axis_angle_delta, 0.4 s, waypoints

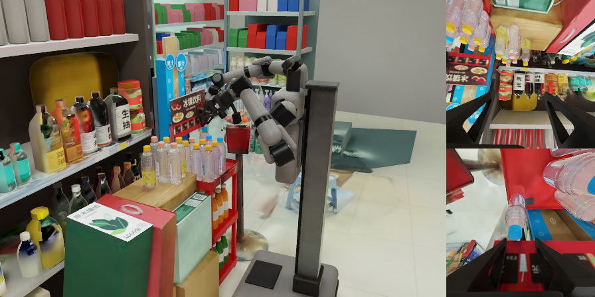R 509 -234 230, 25 -2 -97, 10 100 0, 52. L 279 250 433, 77 -2 -63, 1 100 -2, 89. Camera -345 1682 846, 34 -88 -34, -93 -36 0

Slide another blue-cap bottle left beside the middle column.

right position: 0.5 -0.5 -0.6; rotation: -0.30 -0.95 -0.11 1.6; gripper: 5.2
left position: 0.0 0.0 0.0; rotation: -0.26 0.23 -0.94 0.1
